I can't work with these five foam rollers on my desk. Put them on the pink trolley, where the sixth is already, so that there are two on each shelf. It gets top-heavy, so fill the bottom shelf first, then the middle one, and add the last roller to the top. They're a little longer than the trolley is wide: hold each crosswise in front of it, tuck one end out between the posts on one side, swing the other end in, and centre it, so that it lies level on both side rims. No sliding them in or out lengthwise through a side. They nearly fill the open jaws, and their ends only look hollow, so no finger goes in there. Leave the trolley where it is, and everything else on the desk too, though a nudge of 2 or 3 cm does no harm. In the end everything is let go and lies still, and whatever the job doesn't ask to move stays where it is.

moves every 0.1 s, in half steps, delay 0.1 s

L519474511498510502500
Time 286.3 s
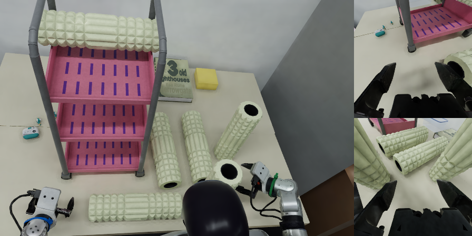C553 R593724363431555546549489587082e621699296 L450729335505553585599509488081e474702259

L535446519495522503500
L564412532493534507500
L581400538491540509500
L599400541488542510500
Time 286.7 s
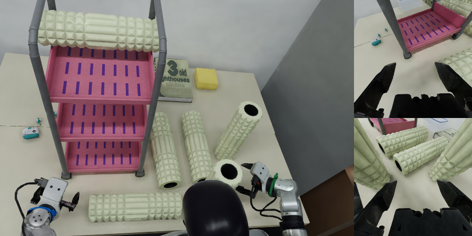C553 R593724363431555546549489587082e621699296 L456719339515557581596513474081e470697262

L607406540488542512500
L617426530486540512500
L622440524484540512500
L622464512484536512500
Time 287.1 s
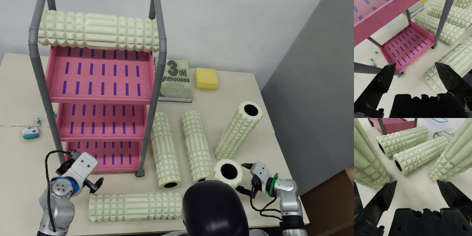C553 R593724363431555546549489587082e621699296 L476701347530562572583520448081e462685272

L619484502484532510500
L609512488487528506500
L600530481485524504500
L593548486485522504500
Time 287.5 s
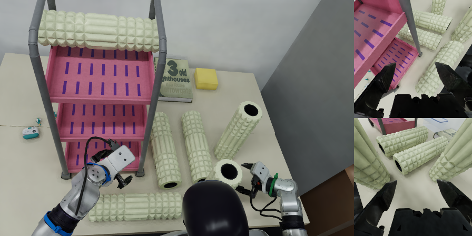C553 R593724363431555546549489587082e621699296 L497696348540568562568524430081e461675284

L590558491485524508500
L585582503480524515500
L581594510477526521500
L558592517477524531500
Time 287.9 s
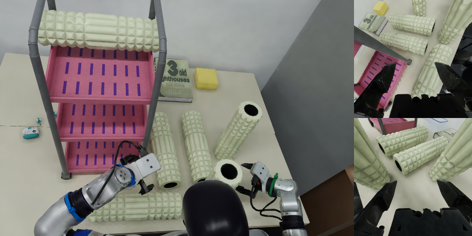C553 R593724363431555546549489587082e621699296 L516704348548572550552523418081e464677298

L535584523479520535500
L518566517480520537500e543478565
L500556510480518537500e539464550
L486540496478516537500
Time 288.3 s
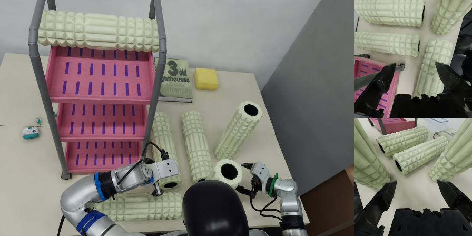C553 R593724363431555546549489587082e621699296 L524716349541584535536520409081e471679314

L480530487477516535500
L463516474474514537500
L452506467474512537500
L446498455473510534500
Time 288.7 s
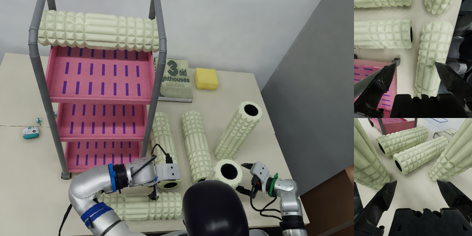C553 R593724363431555546549489587082e621699296 L521722345523596515520511403081e476671319

L441492449473508532500
L451490452478506527500
L461488462483504522500e504456488
L477492480492502513500e503468492
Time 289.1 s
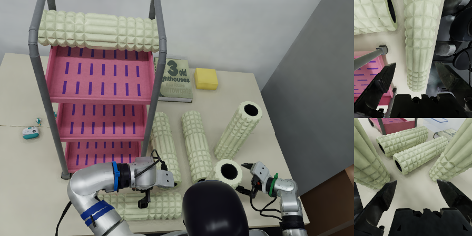C553 R593724363431555546549489587082e621699296 L512721336507600499513498401081e476664318

L489494492495498505500
hold
L499496508
L500494510
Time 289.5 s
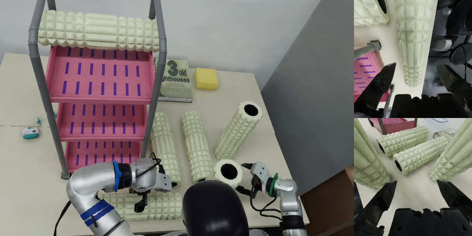C553 R593724363431555546549489587082e621699296 L510721333503600494513494401081e477661317

L500494510
L501496508
L499498504
hold
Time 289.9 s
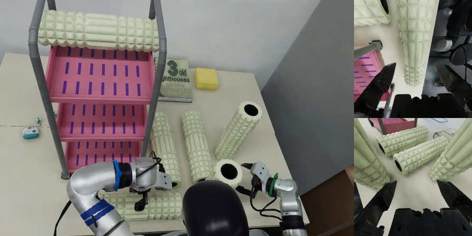C553 R593724363431555546549489587082e621699296 L510720334503600495513495401081e477661317

hold
hold
L500526500504502501500
L500554498506504501500
L503562494504504501500
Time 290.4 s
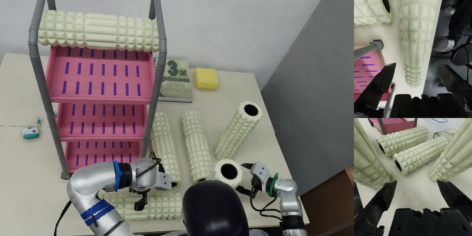C553 R593724363431555546549489587082e621699296 L509721335502600496514496401081e477661317

L503552496506504499500
L502544498
L502540498
L504528501e505506505
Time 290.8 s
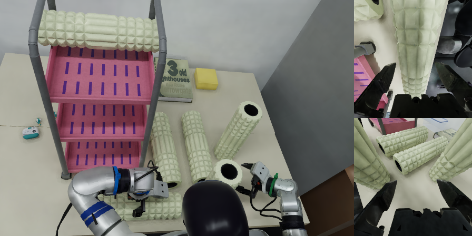C553 R593724363431555546549489587082e621699296 L509733333502600498512498401081e476669319

L502524500e505500505
L503522496500500500500
L503524494
L502516498
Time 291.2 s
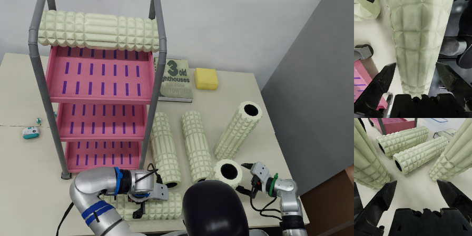C553 R593724363431555546549489587082e621699296 L510736334502600499512499401081e477671320

L500512498
L501514496
L502518498502500500500
L502518498
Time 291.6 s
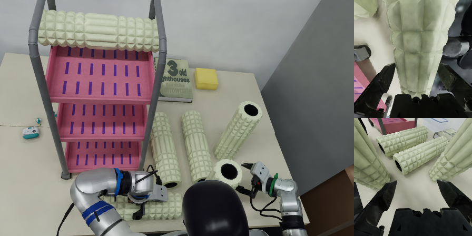C553 R593724363431555546549489587082e621699296 L510739334502600500512500401081e477672320

L503512496500500500460e504496503
L500504498500500498460e502490500
L500504498500500498460
L500502500502500498460
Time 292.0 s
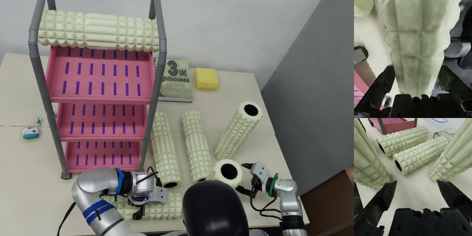C553 R593724363431555546549489587082e621699296 L510741333501600500512500401074e478673321

L500502500502500500460
L500502500502500500460
hold
hold
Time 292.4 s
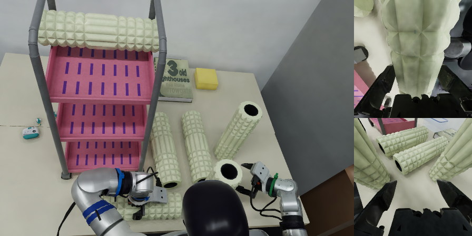C553 R593724363431555546549489587082e621699296 L510741333501600501512500401073e478672320

L500484500502502498490
L500468502
L492442515517504492490
L487428522528506488490
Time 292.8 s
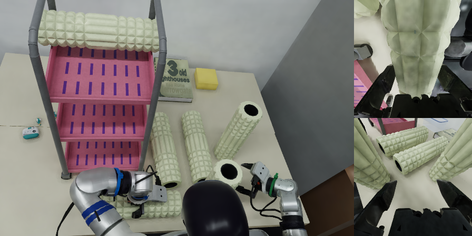C553 R593724363431555546549489587082e621699296 L509739334501600503512503401073e477671320

L477440529538508488490
L485456534543514486490
L484466538544514490490
L476470537543514494490
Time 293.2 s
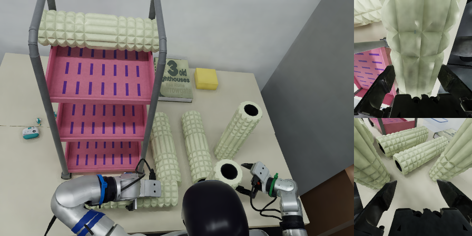C553 R593724363431555546549489587082e621699296 L504728340509596526511525404073e469664308

L476470537545518499490
L474464539546520501490
L474460541547522507490
L474458539547524511490
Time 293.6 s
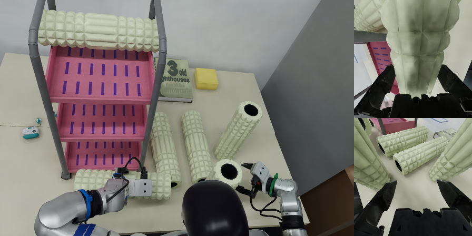C553 R593724363431555546549489587082e621699296 L498723346512586550505549413073e464663296

L477462533543524512490
L482466528539524512490
L489476521529520508490
L495484518521516505490
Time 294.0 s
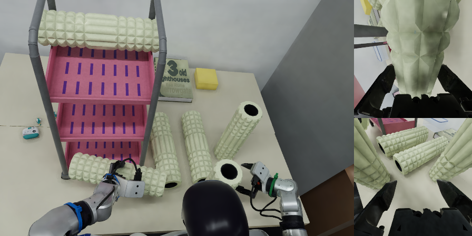C553 R593724363431555546549489587082e621699296 L494718351514574566493567426073e463663288

L500492510512510504490
L499494506506506503490
L498494502
L498496502
